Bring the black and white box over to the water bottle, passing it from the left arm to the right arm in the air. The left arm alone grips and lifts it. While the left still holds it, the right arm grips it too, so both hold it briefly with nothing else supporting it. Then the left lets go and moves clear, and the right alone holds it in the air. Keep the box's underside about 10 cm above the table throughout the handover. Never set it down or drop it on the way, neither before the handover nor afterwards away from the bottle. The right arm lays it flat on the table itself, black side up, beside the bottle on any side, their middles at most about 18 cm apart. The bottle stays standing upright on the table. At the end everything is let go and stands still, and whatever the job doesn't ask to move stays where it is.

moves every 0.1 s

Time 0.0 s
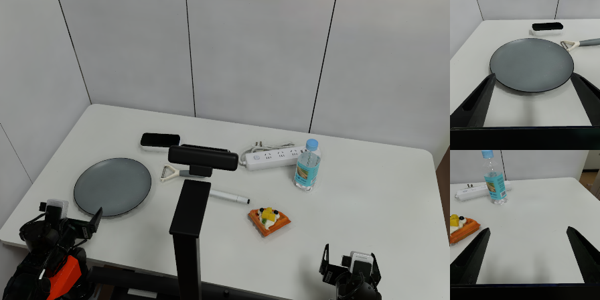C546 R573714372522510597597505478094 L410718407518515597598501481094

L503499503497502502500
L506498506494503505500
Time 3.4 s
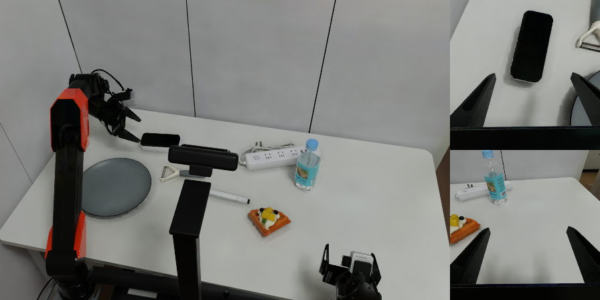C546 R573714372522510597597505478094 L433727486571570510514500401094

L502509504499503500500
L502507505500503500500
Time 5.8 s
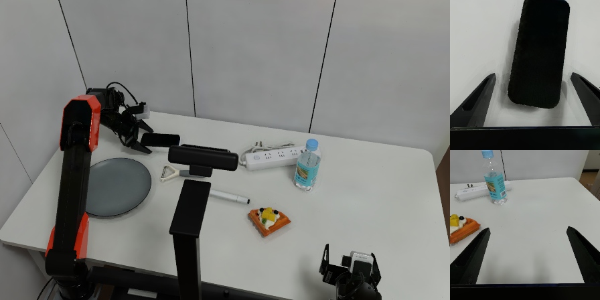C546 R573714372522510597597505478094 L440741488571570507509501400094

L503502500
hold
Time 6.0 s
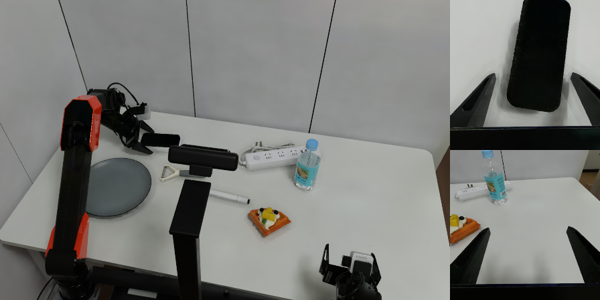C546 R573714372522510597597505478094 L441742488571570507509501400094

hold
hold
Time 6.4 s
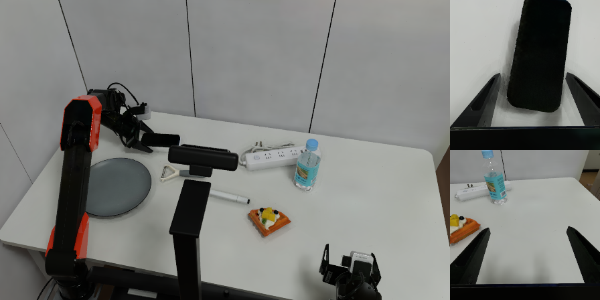C546 R573714372522510597597505478094 L441742488571570507509500400072

L500499500500500500460
L500499500500500499460
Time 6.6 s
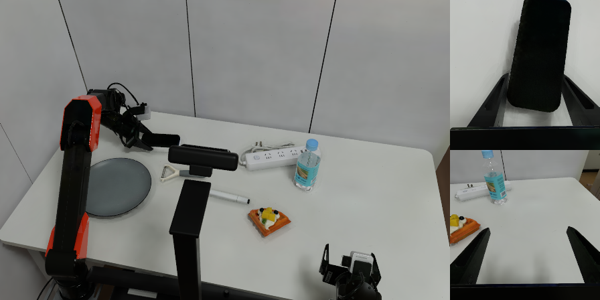C546 R573714372522510597597505478094 L441742488571570507509500400061

L500500500500500499460
L500501500500500500460
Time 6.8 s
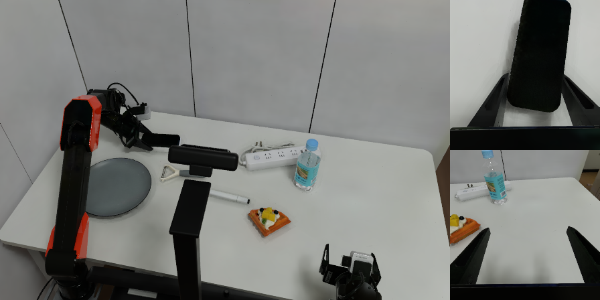C546 R573714372522510597597505478094 L441742488571570507509500400061

L500500501500500500460
R497498503498497499500 L500491500
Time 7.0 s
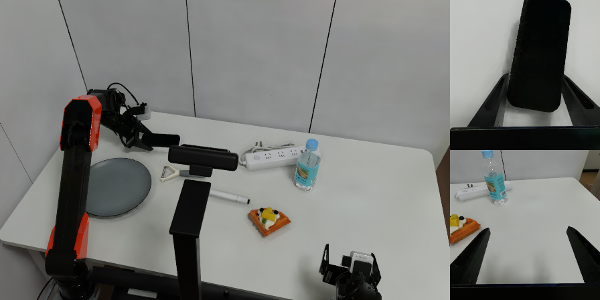C546 R572714372521511597597504478094 L441741488571570506509500400061

R493496505496493498500 L501483499
R488493509494489497500 L504472497
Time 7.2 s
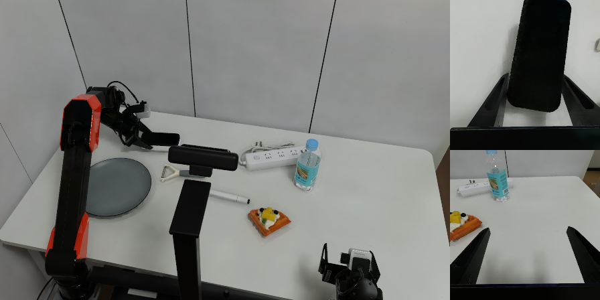C546 R571714373516514598599502483094 L441739487571570506509498400061

R485491512493486496500 L506463494
R489494510494490497500 L507468494
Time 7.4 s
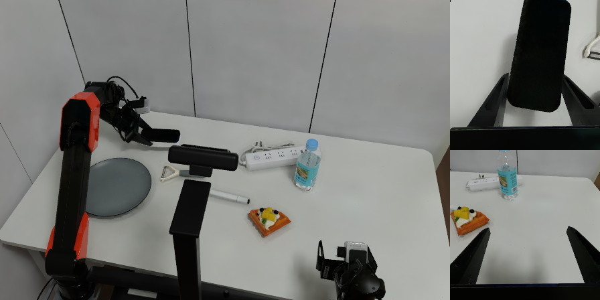C546 R568712376508518598600499492094 L442733486571570505509498400061

R488495510494489498500 L511470489503501500490
R487493511494488497500 L516472482502502500490
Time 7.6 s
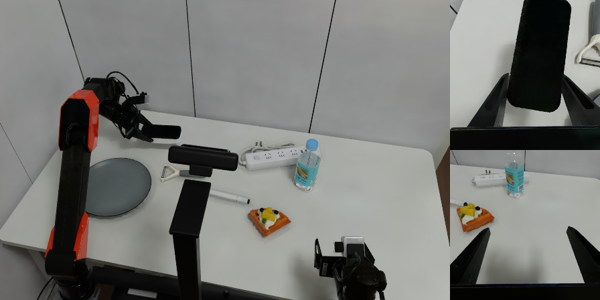C546 R567712377504521598600497496094 L443729485571570506510499400061

R488494510495489497500 L515475483501503500490
R488494511494489497500 L518477480502503499490
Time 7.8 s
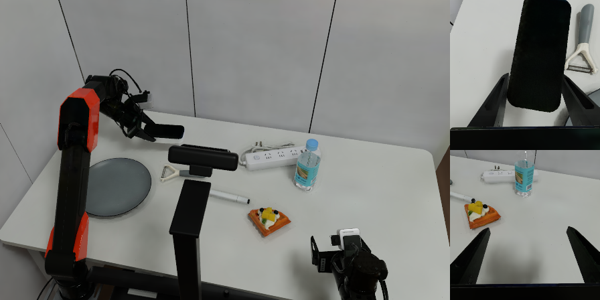C546 R564711379497525597600495505094 L446725481571570505508499400061

R485495513493487497500 L520481475501503500490
R487495511494489498500 L518485476501503500490
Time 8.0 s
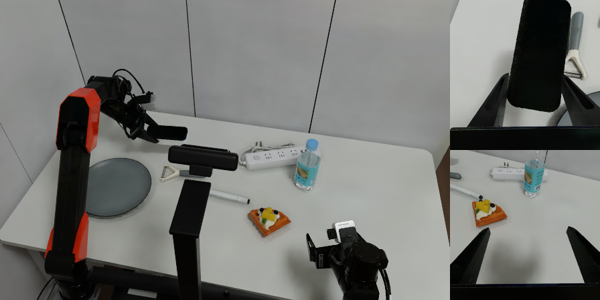C546 R561709382488530595599493515094 L450723477571570504506499400061

R488496512494489497500 L520483476502504499490
R485495513494486496500 L522486472502503499490
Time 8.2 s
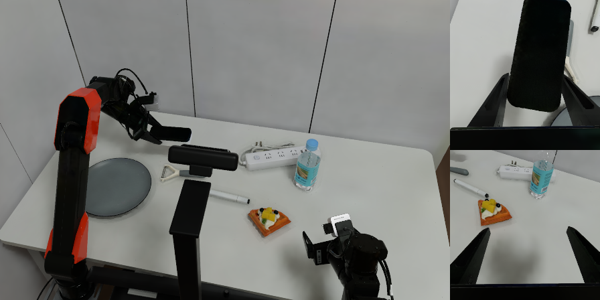C546 R559708383483532593598491520094 L452721474572570503505499400061

R488496512495489498500 L519489475501503500490
R491497513494492498500 L520489473502504500490
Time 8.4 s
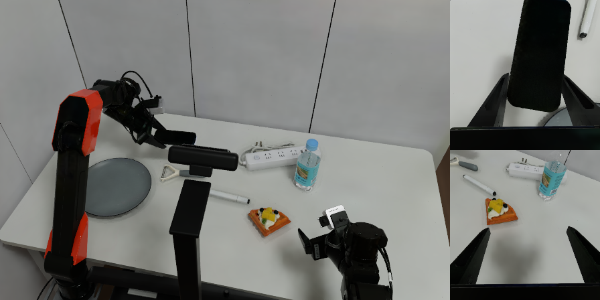C546 R556708386475537590595491531094 L457720468572570502503499400061

R486497514494488496500 L522490472502503500490
R486497512495488497500 L519492474
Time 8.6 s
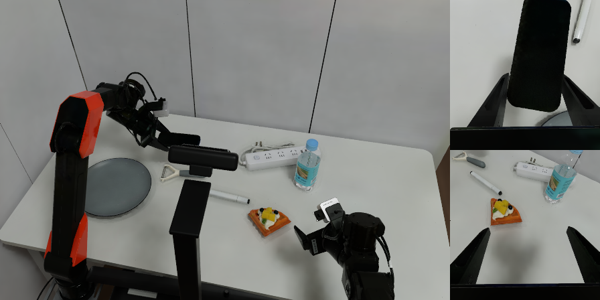C546 R554707388470539587592489537094 L460719465571570501503499400061

R486498513494489498500 L520491473501503499490
R484498515494487497500 L522492471501503499490
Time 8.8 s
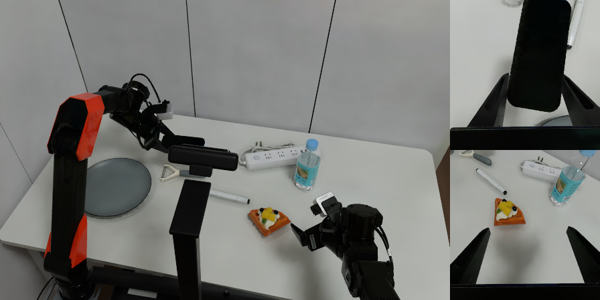C546 R551706391463544582588489546094 L464718460572570501501499400061

R486498514495489498500 L519495474501503500490
R486499514494489498500 L520494473502503500490
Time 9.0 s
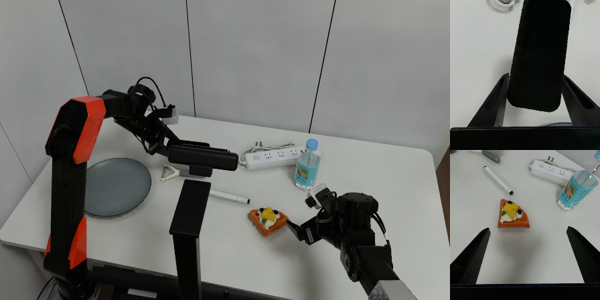C546 R548706394457547577584489553094 L468718455572570500500499400061

R482498515494486497500 L522494471
R485499514495489497500 L520495473501503499490
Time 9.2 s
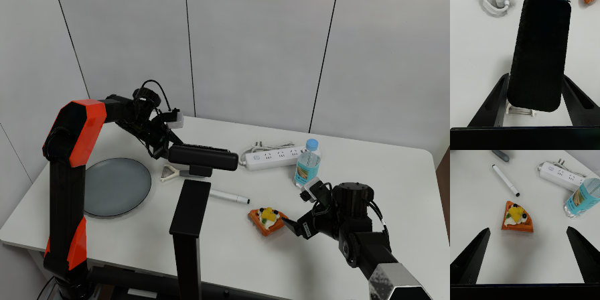C546 R545706397452551571579489561094 L471718450571570499500499400061

R484500515495489497500 L520494472501503499490
R481499516494486497500 L522496471501502499490
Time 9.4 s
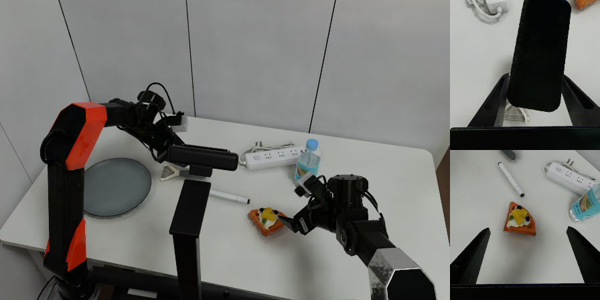C546 R542706399448554566574490567094 L475717446571570500500499400061

R484499515495489498500 L519496473501503499490
R484501516495489498500 L520496472501503499490
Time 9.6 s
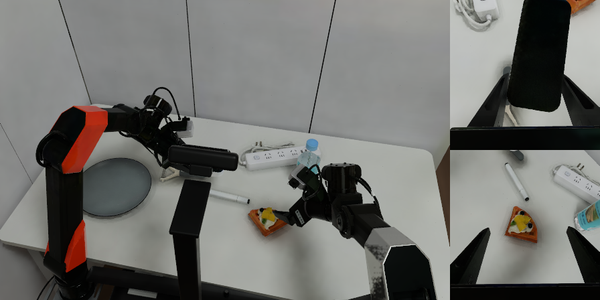C546 R539706402444558560568491573094 L479717442572570499499500400061

R480500517495486497500 L522496471
R483500516495489498500 L519497473
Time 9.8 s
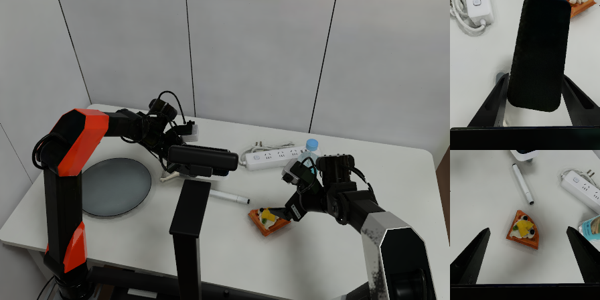C546 R535706405440560553561492579094 L482717437572570499499499400061

R480502517495487498500 L519496473501503499490
R476501519495484497500 L521497473
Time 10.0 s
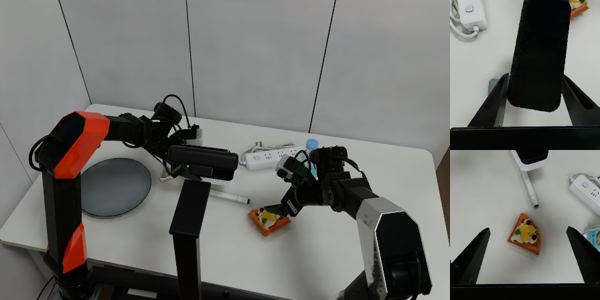C546 R531706408437563545553493584094 L486717433572570499499500400061

R473503525494483497500 L519498474
R474504522495484497500 L514498479501503500490
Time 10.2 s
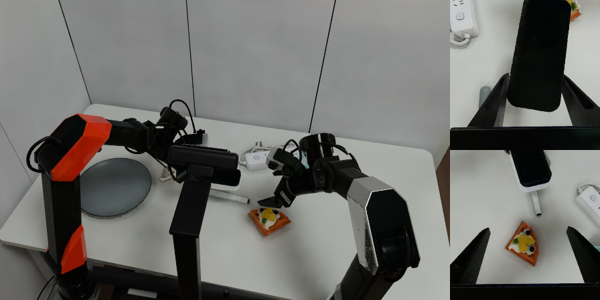C546 R526706412434566535543495590094 L489717429572570498498500400061

R480503517496489498500 L508498487
R484503512497491499500 L504498493
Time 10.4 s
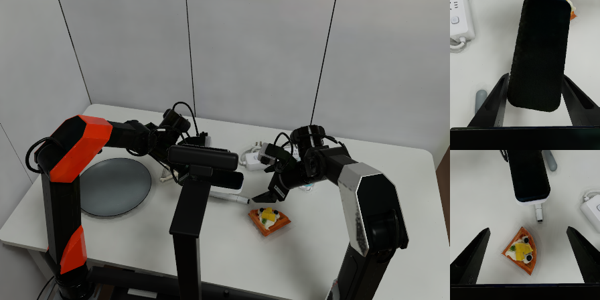C546 R523707415433568530538497593094 L490717427572570498497500400061

R486502510498491499500 L501499497
R487502509498493499500
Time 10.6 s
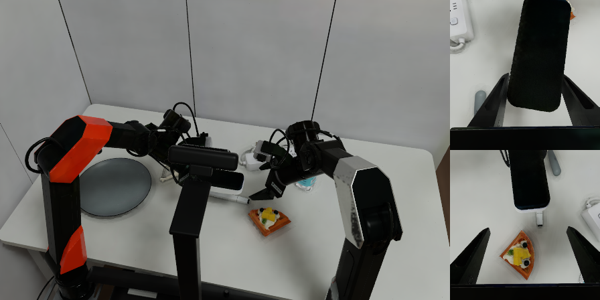C546 R520707417431569524531498595094 L491716426572570498496500400061

R489503508498494500500
R492501506499495500500
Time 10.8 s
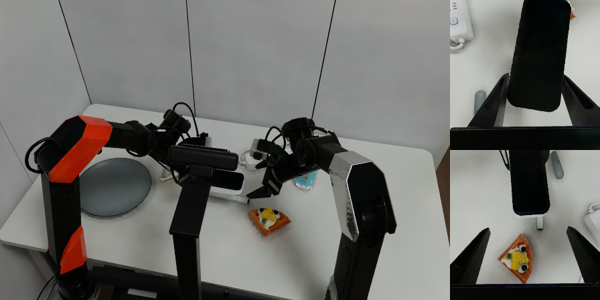C546 R519708418431569522528498596094 L491716426572570498496500400061

R493501505499496500500
R493501504500496500500
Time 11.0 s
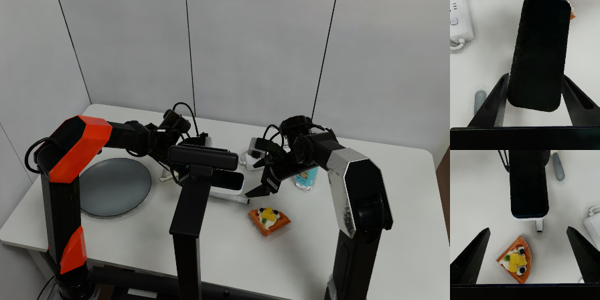C546 R518708419430569520526499597094 L491716426572570498496501400061

R493502504499496500500
R493502504499496499500
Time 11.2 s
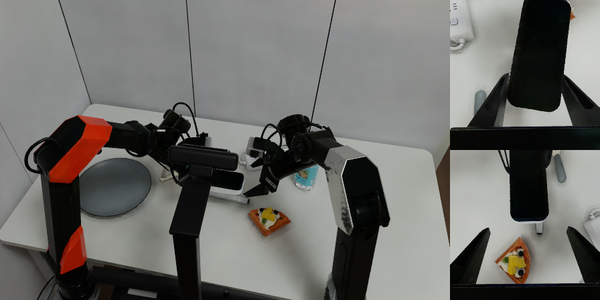C546 R516708420430569517523499597094 L491716426572570498496501400061

R494502504
R497501502
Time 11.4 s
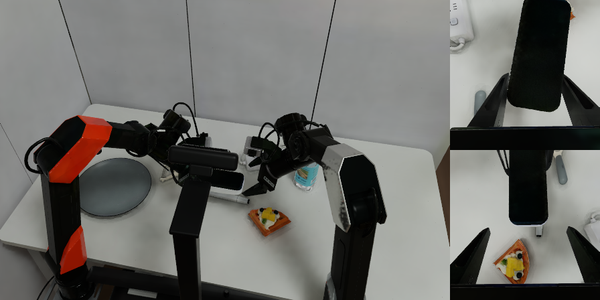C546 R515709421430570516521499598094 L491716426572570498496501400061

hold
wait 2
R492504502
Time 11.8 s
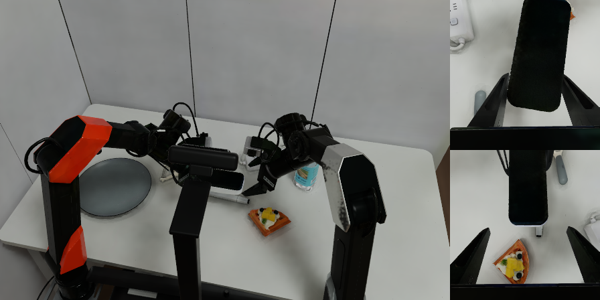C546 R515709421430570516521499598094 L491716426572570498496501400061

R485508504
R488508502
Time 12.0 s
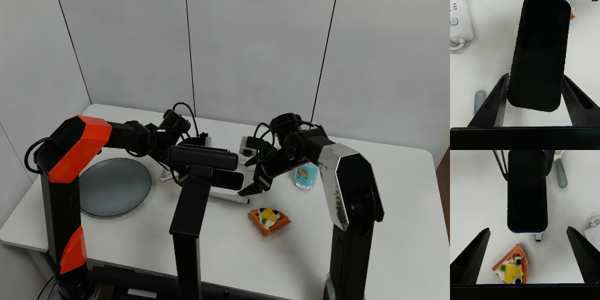C546 R512710422430569516521499598094 L491716426572570498496501400061

R489509501
R489508502
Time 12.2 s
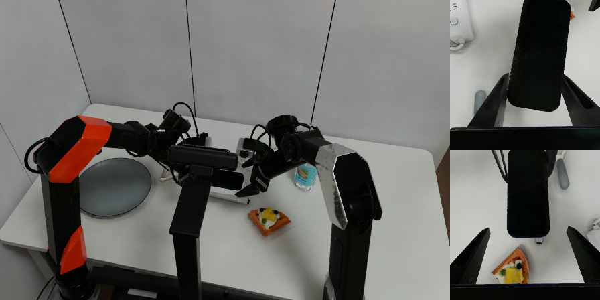C546 R510711422430570516521499598094 L491716426572570498496501400061

R488508502
R490508501
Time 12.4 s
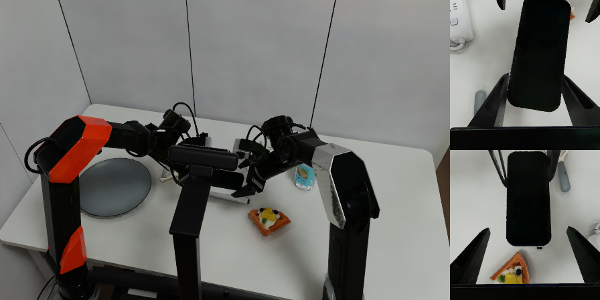C546 R509712422430569516521499598094 L491716426572570498496501400061

R492507501
R493506501
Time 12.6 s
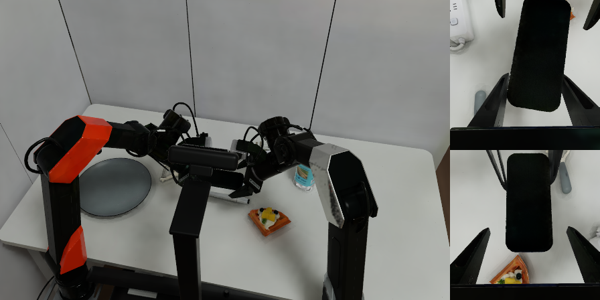C546 R507713423430569516521499598094 L491716426572570498496501400061

R494506501
R493506501
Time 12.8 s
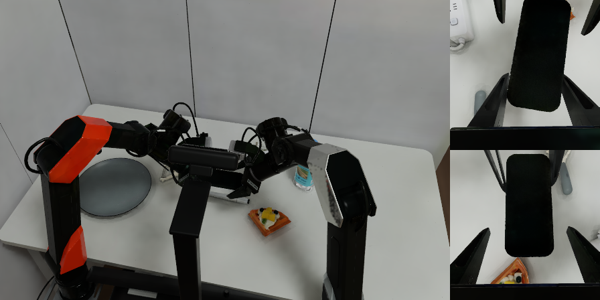C546 R506714423430570516521499598094 L491716426572570498496501400061

R494505501
R496504500
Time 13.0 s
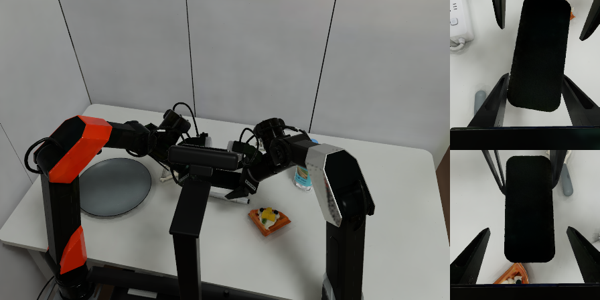C546 R505715423430570515521499598094 L491716426572570498496501400061

R499502500
hold
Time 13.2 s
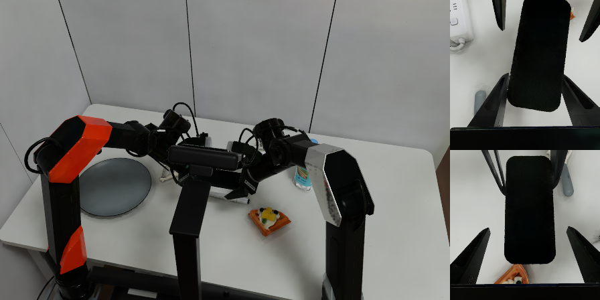C546 R504715423430570515521499598094 L491716426572570498496501400061

hold
R500501500500500500460
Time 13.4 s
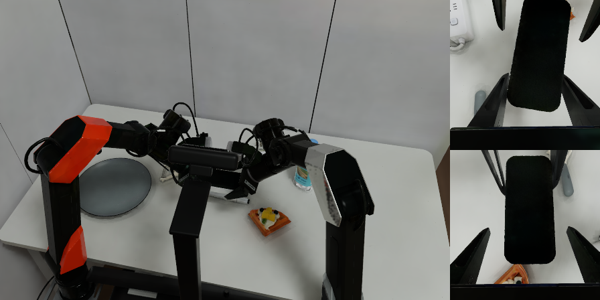C546 R504715423430570515521499598094 L491716426572570498496501400061

R500501500500500500460
R500501500500500500460
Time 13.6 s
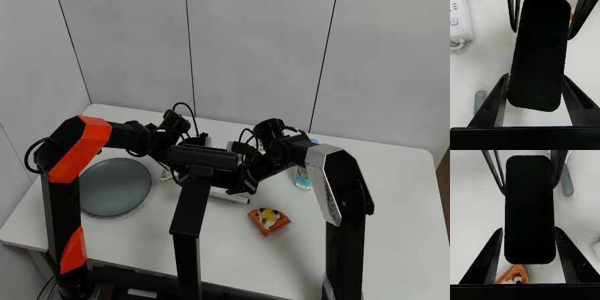C546 R504715423430570515521499598062 L491716426572570498496501400061

R500500500500500500460
R500500500499500500460
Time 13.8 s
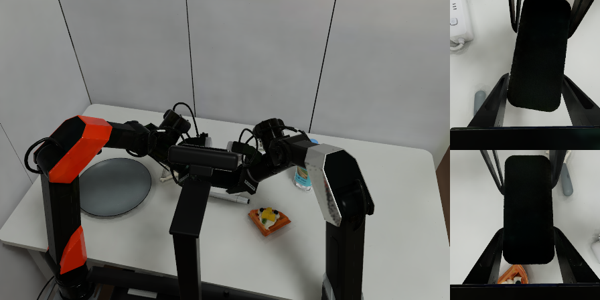C546 R504715423430570516521499598057 L491716426572570498496501400061

R500500500499500500460
R500501500500500500460
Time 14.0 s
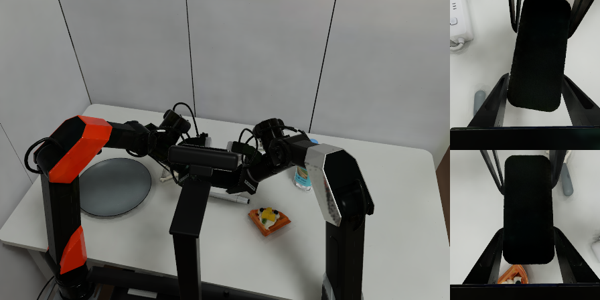C546 R504715423430570516521499598057 L491716426572570498496500400061

hold
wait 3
L501499500500500500534
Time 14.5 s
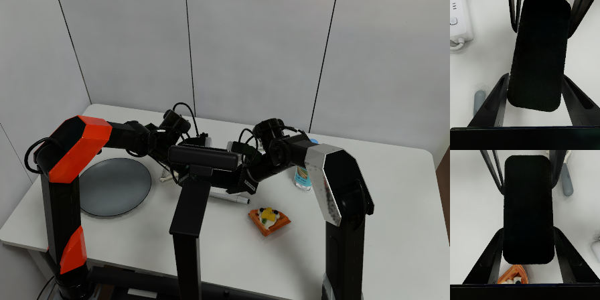C546 R504715423430570516521499598057 L490716426572570498496500400063

L500500500500500500534
L500501500500500500529
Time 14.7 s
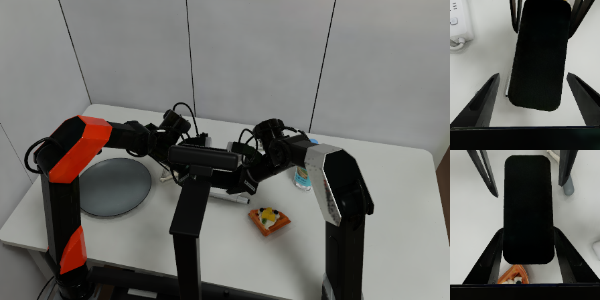C546 R504716423430570515521499598057 L491716426572570498497501400084

L500501499500500500510
hold
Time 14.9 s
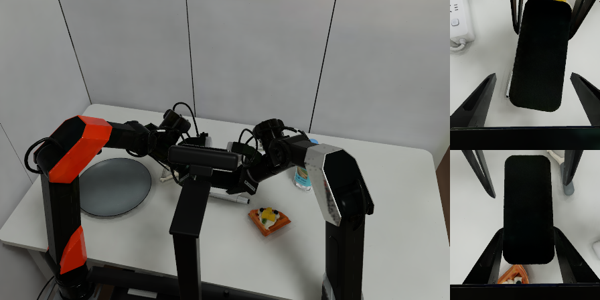C546 R504716423430570515521499598057 L491716426572569498497501400093

hold
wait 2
L491493500
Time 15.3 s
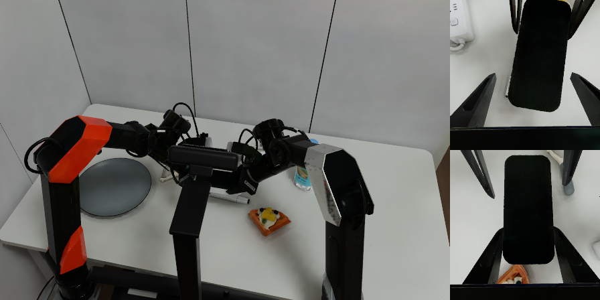C546 R504716423430570515521499598057 L490716426572570498496501400093

L482486501
L469472503
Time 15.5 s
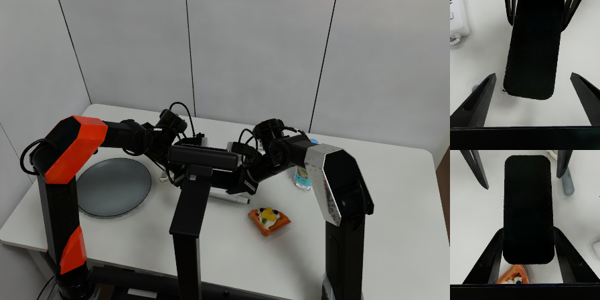C546 R504716423430570515521499598057 L486715425570571496495499400093

L460460506
L458450508502498497500
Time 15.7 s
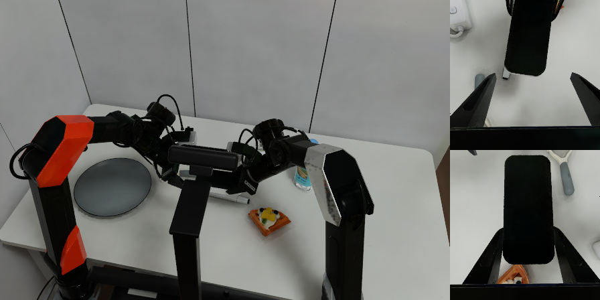C546 R504716423430570515521499598057 L479708424570571494494498400093

L459447508502497497500
L468456508503497498500
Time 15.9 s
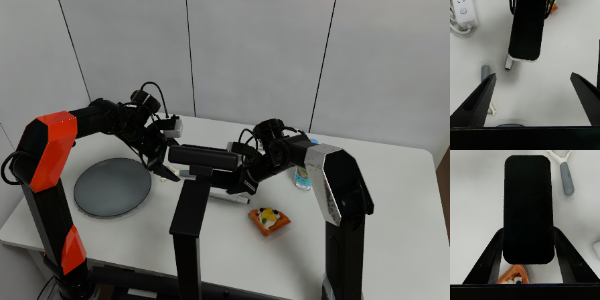C546 R504716423430570515521499598057 L473702425571571494494498400093

L476465507503497498500
L488481505
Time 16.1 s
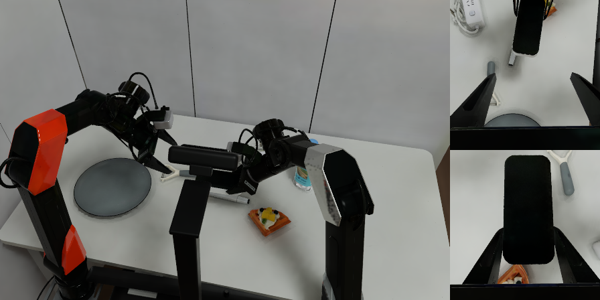C546 R504716423430570515521499598057 L468694426572570497496500400093

L495492504
L499498502
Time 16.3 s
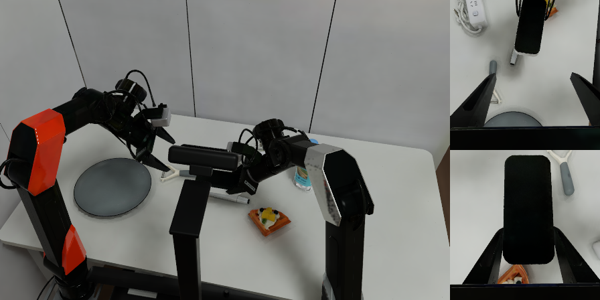C546 R504716423430570515521499598057 L467693426572570498497500400093

L499498502
L499499502
L500499502
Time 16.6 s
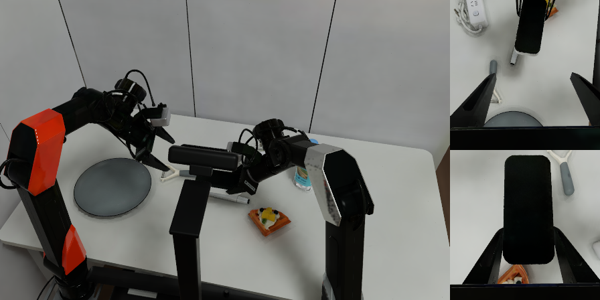C546 R504716423430570515521499598057 L467693426572570498497500400093

hold
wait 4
R511500499
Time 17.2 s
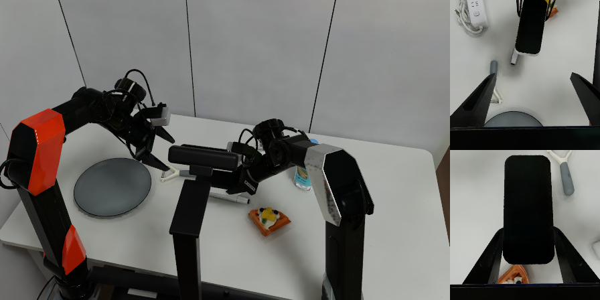C546 R504716423430570515521499598057 L467693426572569498497500400093

R523500498
R534499497499503500490
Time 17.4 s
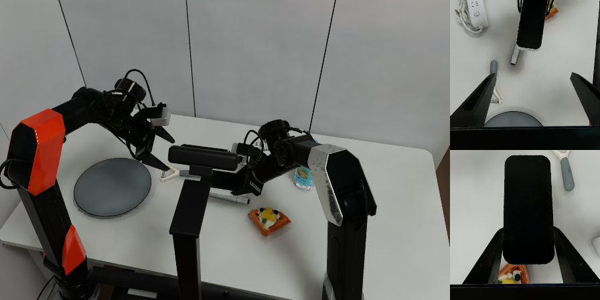C546 R509716423430570515520499598057 L467693426572569498497500400093

R538498497500504500490
R539498496
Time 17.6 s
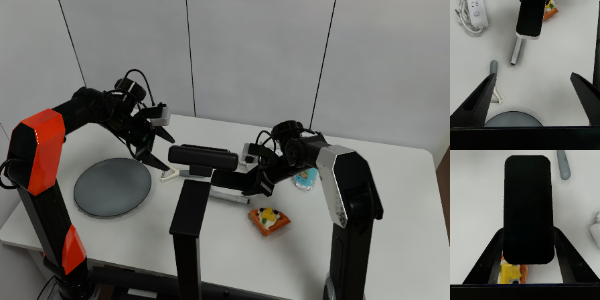C546 R516716422430570516522499598057 L467693426572569498497500400093

R526499497
R526500498499503501490
